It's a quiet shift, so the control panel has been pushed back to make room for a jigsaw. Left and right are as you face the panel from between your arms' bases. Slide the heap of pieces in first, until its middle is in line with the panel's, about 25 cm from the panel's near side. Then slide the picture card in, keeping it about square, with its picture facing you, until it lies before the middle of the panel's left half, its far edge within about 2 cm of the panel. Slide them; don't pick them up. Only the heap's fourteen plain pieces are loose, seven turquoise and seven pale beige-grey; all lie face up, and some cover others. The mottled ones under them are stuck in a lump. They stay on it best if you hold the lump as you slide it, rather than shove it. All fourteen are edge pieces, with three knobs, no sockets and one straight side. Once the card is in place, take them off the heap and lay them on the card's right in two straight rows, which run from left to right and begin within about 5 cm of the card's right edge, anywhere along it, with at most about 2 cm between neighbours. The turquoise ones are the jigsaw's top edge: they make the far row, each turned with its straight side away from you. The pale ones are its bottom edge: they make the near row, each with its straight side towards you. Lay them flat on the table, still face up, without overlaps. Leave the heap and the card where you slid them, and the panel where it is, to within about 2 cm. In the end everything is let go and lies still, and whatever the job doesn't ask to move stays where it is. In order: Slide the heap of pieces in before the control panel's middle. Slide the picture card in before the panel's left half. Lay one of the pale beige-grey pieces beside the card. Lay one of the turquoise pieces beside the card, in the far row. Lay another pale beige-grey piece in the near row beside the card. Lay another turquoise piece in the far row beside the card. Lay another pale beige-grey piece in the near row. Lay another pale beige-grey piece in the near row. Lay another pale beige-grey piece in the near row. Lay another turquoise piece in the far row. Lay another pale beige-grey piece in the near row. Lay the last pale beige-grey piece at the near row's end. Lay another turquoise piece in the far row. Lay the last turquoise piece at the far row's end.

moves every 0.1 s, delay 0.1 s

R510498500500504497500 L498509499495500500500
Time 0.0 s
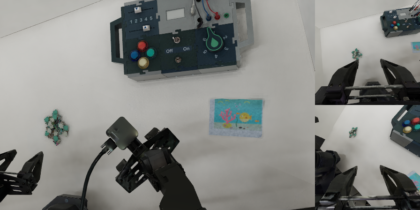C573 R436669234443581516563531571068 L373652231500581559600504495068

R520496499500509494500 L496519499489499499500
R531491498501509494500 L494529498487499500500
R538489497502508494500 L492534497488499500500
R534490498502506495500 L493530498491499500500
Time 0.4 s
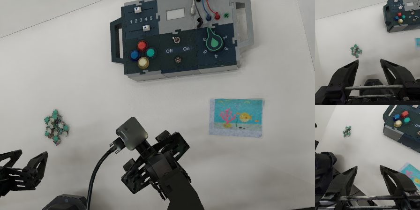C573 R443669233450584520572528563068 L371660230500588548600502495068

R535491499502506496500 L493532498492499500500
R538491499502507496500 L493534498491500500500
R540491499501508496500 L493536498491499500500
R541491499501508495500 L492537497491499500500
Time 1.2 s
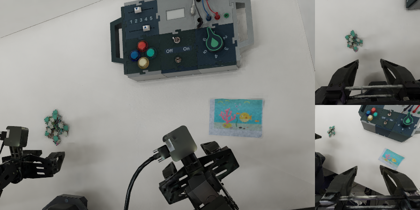C573 R472662231464588532586518548068 L366687227500597524600501496068

R540494498502508496500 L492533498491498500500
R541494498501508495500 L494530497491499500500
R542493498501509495500 L493526499492499500500
R541494498501509496500 L493523502493499501500
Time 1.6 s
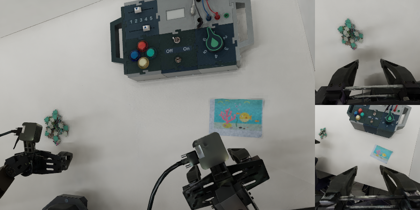C573 R486659230472588537591513538068 L364699224501599510600499496068

R541495498502508496500 L493518505493498501500
R541495498502508496500 L494514506492499501500
R539495498501508496500 L495511506493499501500
R533497498501508496500 L497505505496500501500
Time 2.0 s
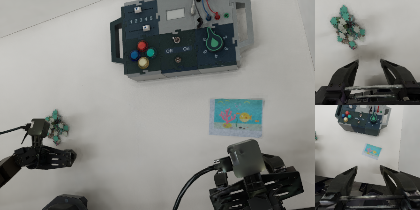C573 R501657230480588543595508529068 L362706224501600498600499499068

R526497498501508497500 L499500506
R522499498501506497500 L500497506
R518500499500505497500 L500496506
R514501499500504498500 L500496506
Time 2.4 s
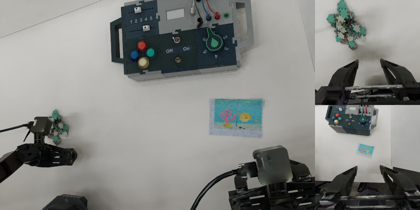C573 R509655229486587547598505521068 L362707224500600496600500499068

R510500500500503498500 L500496506
R509501499500504498500 L500496506
R510501499500504497500 L500497504
R510500500501504498500 L500498502
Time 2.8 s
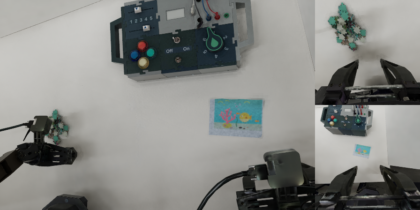C573 R512655229490587549599503516068 L362707225500600497600500499068

R510500500501504498500 L500498501
R508501500500505498500 L499499501
R505502500499503499500
R502502500
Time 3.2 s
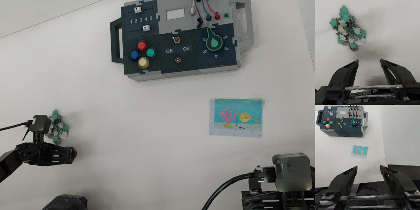C573 R515654229493586551599501511068 L362706225500600498600500499068

hold
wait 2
R501502500
hold
hold
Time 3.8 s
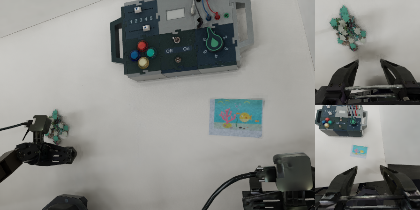C573 R515655229493586550599501512068 L362706225500600498600500499068

hold
hold
hold
hold
L497497506500492500462
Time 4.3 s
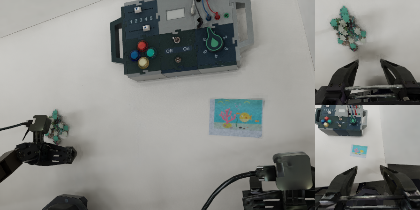C573 R515655229494587550599501512068 L362706226500600498600500499068

L495494512500484500462
L493493516500480500476
L492493517500479500494
L492494518500479499500
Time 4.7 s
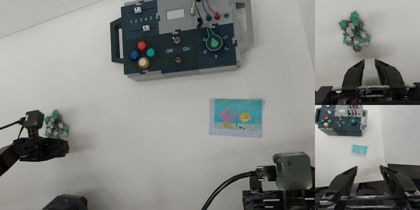C573 R515655229494587550599501512068 L360704230500600498598501520030

L492494518500478500500
L492494519500478500500
L493495518499479500500
L492496519500479500500
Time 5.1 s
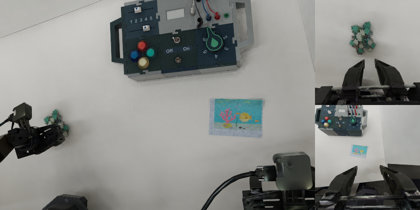C573 R515655229494587550599501512068 L358702237500600498589501546030

L492498518499479500500
L491499519500479500500
L492499520500479500500
L492499520500479500500
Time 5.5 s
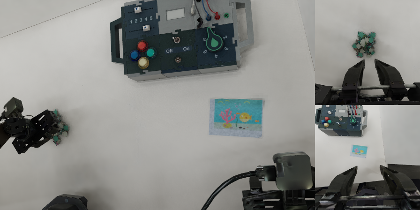C573 R515655229493586550599501512068 L355702244500600498573502568030

L492499520500479500500
L494499514500486500500
L495500512500488500500
L496500512500488500500
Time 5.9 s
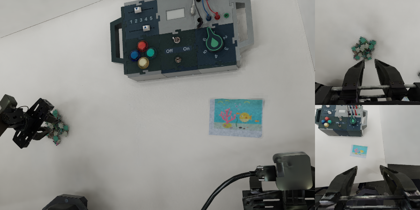C573 R515655229493586550599501512068 L354702249500600497558502581030

L496500512501489500500
L496500509501491500500
L496500508500490500500
L495502508500489500500
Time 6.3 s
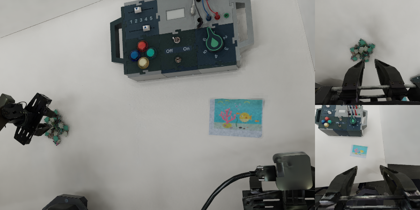C573 R515655229493586550599501512068 L353703252500600497549502587030

L496503508500488500500
L497503507500489500500
L497501505501493500500
L498500503
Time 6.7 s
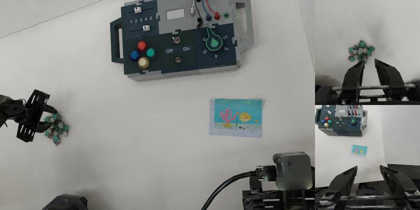C573 R515655229493586550599501512068 L352704254501600497537503593030

L498498502
L498498502
L498498502
L498498502
L499498501
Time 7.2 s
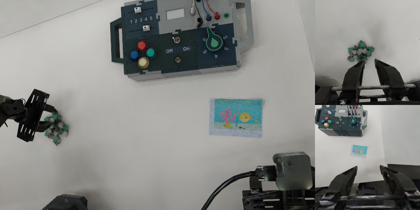C573 R515655229493586550599501512068 L352704254501600497537502593030

hold
hold
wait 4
L500499500500482500522
L500499500500464500522
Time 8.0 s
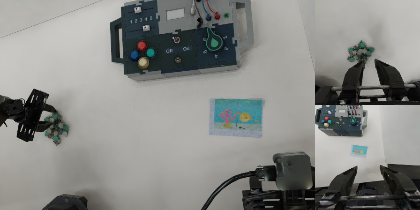C573 R515655229493586550599501512068 L352704254501600497529502596039

L500499501500455500512
L500499500500453500500
L500499500500453500500
L500499500500453500500
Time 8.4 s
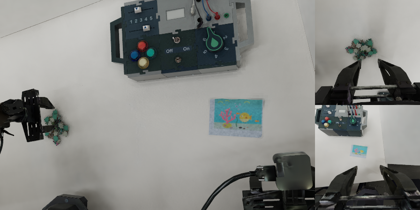C573 R515655229493586550599501512068 L352704255501600497475503597051

L500499499500454500500
L500499499500453500500
L498502500499465499500
L496505501498478498500
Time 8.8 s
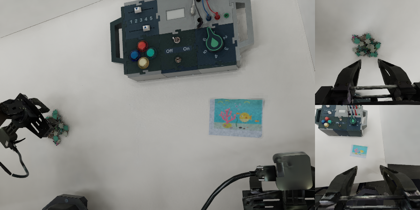C573 R515655229493586550599501512068 L351704255501600498422502562051

L497505501499489498500
L497507499498491498500
L497508499497490498500
L496508500497490498500
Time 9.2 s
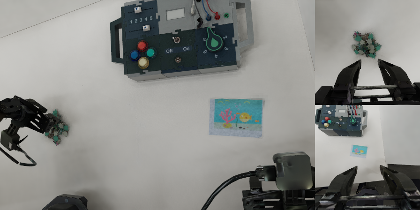C573 R515655229493586550599501512068 L349705256503600498413504550051

L497508499497489497500
L496508499497488497500
L497507498497490497500
L499506498498495498500
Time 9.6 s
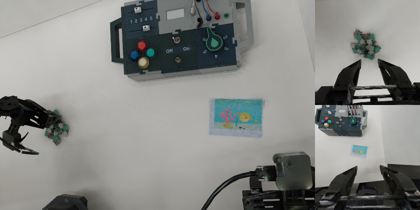C573 R515655229493586550599501512068 L347706257506600497407507537051

L501505497
L502504497
L502504497
L502504497
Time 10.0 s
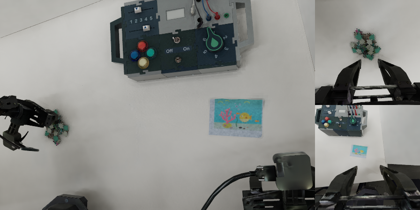C573 R515655229493586550599501512068 L347707257507600497407507536051

L502503498
L501502498
L501501498
hold
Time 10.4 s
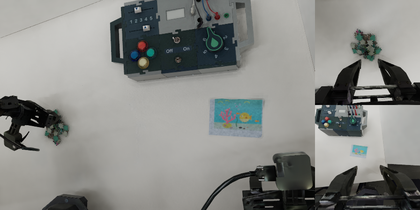C573 R515655229493586550599501512068 L347708257507600496407508535051

hold
L501504498
L501508497499500499500
L502510497
L501508497499500499500
L500506497
L500506498
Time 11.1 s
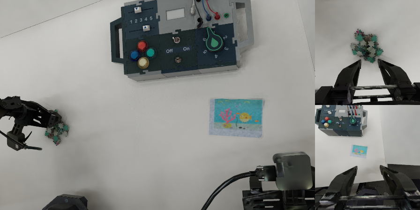C573 R515655229493586550599501512068 L348710256508600495407509534051

L499507498
L500506498
L500504498
L500504498
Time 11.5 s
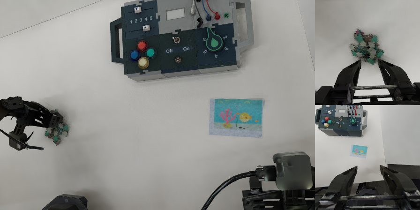C573 R515655229493586550599501512068 L348712256508600495407509534051

L500503498
L499503498
L500502498
L500502498
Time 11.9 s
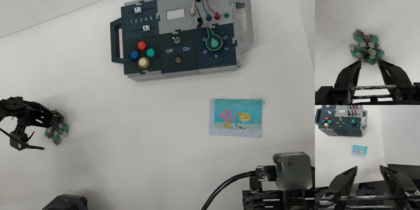C573 R515655229493586550599501512068 L348713256508600495407509534051

L500501498
L500501498
L500501498
L500500498
L500500498
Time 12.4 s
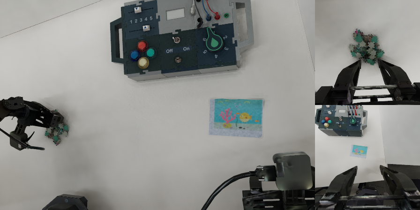C573 R515655229493586550599501512068 L348713256508600495407509535051

L500501498
hold
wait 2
L500500499500500499496
hold
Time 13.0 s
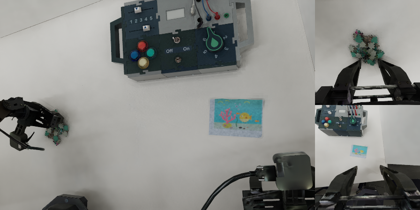C573 R515655229493586550599501512068 L348713256509600495407510535050

hold
hold
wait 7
L500500501500500501494
L500500500500500500494
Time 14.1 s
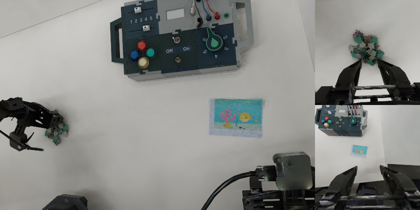C573 R515655229493586550599501512068 L348713256509599495407510535046

hold
hold
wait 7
L500499501500500501495
L500500500500500500495
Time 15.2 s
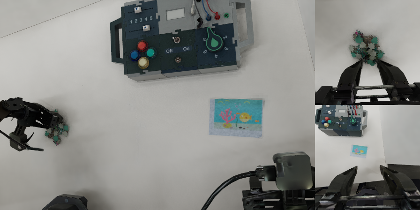C573 R515655229493586550599501512068 L348713256509599495407510535041

hold
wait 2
L501500501500500500505
L500500500
hold
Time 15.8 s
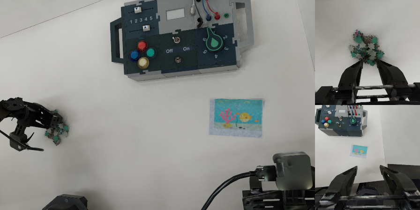C573 R515655229493586550599501512068 L348713256509599495407510535041

hold
hold
L500500501500500500504
hold
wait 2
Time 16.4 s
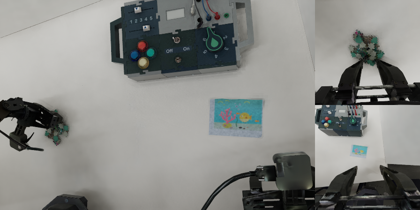C573 R515655229493586550599501512068 L348713255509599495407510535041

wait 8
L499500501
L500499500502500500500
L499498500503500499500
L500498501504499498500
L501498498503500498500
L503498497
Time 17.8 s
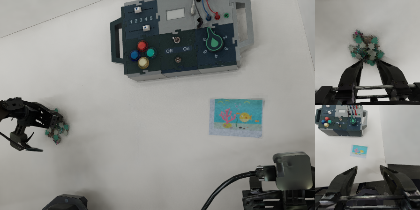C573 R515655229493586550599501512068 L348713257511599498407511535041

L505498497500501500500
L507498499
L510499499500503500500
L513499500500504500500
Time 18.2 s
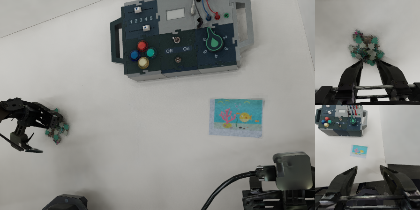C573 R515655229493586550599501512068 L349713257511599498407510536041

L514498500500504500500
L515498500500505500500
L518498500500505499500
L519498501500506499500
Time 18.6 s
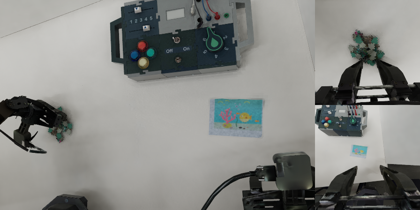C573 R515655229493586550599501512068 L353713258510599498409510541041

L521498501500507500500
L521498501500507500500
L522498500500507500500
L523499499499507500500
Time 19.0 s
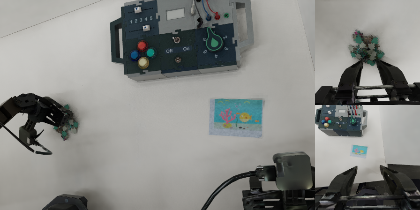C573 R515655229493586550599501512068 L359713260511599498413510548041

L522498499500507500500
L522498499500507500500
L522498499500507500500
L523498499500508500500
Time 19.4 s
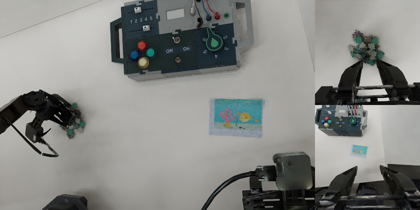C573 R515655229493586550599501512068 L366713261510599497417510555041

L523498497499507499500
L522497498500507499500
L521498497500507500500
L522498496500507500500
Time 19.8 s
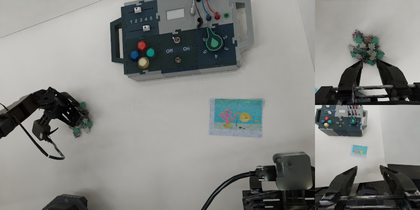C573 R515655229493586550599501512068 L373713261511599496422511562041

L523497496500508500500
L522497496500508500500
L521498494500507500500
L521498494500507500500
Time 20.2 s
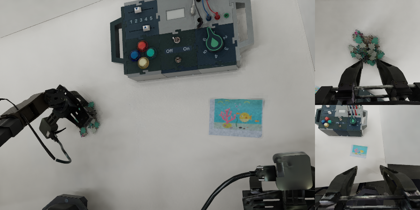C573 R515655229493586550599501512068 L382713261510599495428510569041

L521498493499508500500
L522497494500508500500
L522498493500508500500
L521498493500507500500
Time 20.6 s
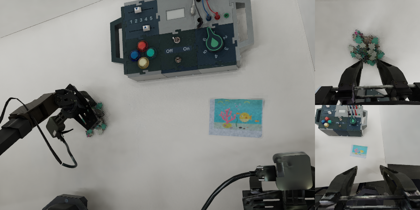C573 R515655229493586550599501512068 L389713260510599495435510575041

L521497493500507500500
L521498492500507500500
L521498491500508500500
L520498491500508500500
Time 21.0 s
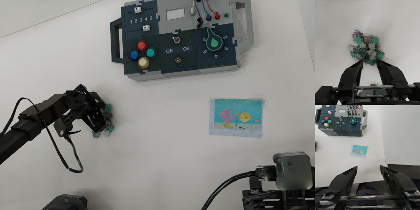C573 R515655229493586550599501512068 L397713259509599494442510580041

L520497491500507500500
L520498490500507500500
L520498489500507500500
L519498489500507500500
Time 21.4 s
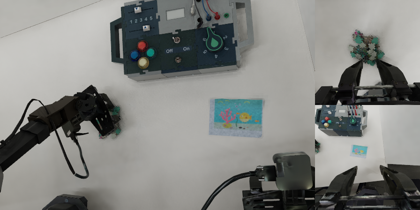C573 R515655229493586550599501512068 L404713257509599493449510585041

L517498488499507500500
L516498489499506500500
L511498492500505500500
L509498493500504500500
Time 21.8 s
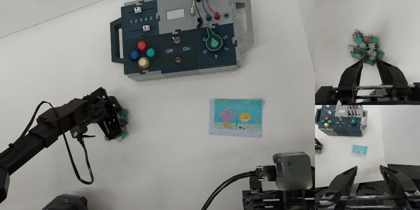C573 R515655229493586550599501512068 L409713255509599492455511589041

L508498493500504500500
L508498493500503500500
L507498493500503500500
L507498493500503500500
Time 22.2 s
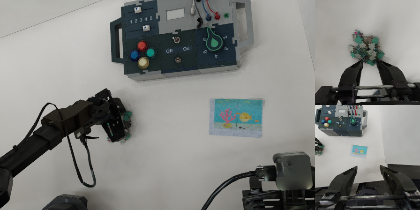C573 R515655229493586550599501512068 L412713254508599492458511590041

L505498493
L504498493500502500500
L504498494499502500500
L502497495
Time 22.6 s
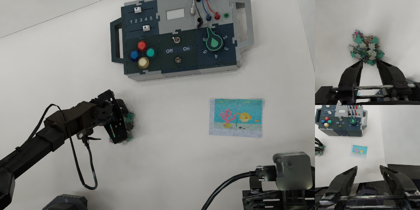C573 R515655229493586550599501512068 L414713253508599492460511591041

L501498496
L500498497
L501498498
L500497498
L500498497
L500498497
L500498498
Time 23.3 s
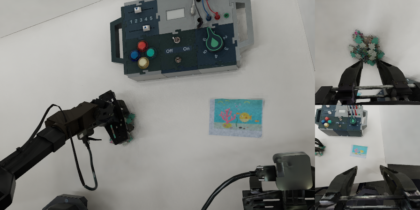C573 R515655229493586550599501512068 L414713252508599491461511591041

L500498499
L500498500
hold
hold
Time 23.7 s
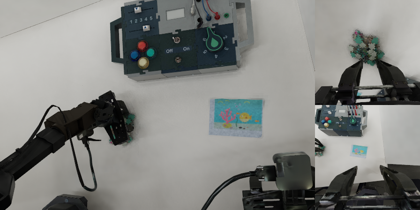C573 R515655229493586550599501512068 L414713252508599491461511591041

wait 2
L500500500501500499500
L500499500
L500499500501500498500
L500498501501500497500
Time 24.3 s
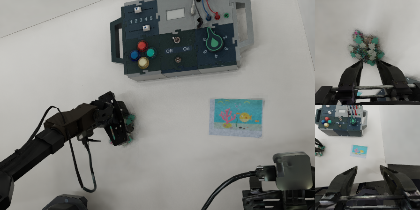C573 R515655229493586550599501512068 L414712251509599492462511592041

L500499501
L501500501
L502500501501500500500
L503500501501501500500
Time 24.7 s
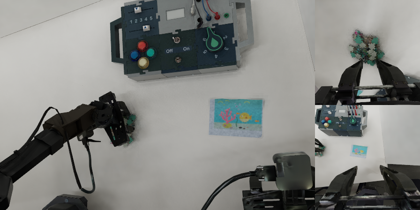C573 R515655229493586550599501512068 L415712251511599492462511592041

L506500500
L508500500500502500500
L511500500500503500500
L512500501501504500500
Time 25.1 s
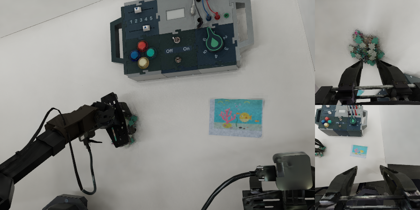C573 R515655229493586550599501512068 L417712250510599492465511593041

L514500502501504499500
L515501501501504499500
L518501501501504499500
L518502500500505500500
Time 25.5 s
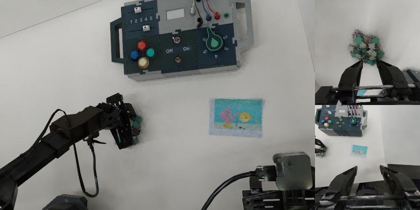C573 R515655229493586550599501512068 L421711250511599492469511594041

L519502499500506500500
L519502499500505500500
L519502499500505499500
L519503497500505500500
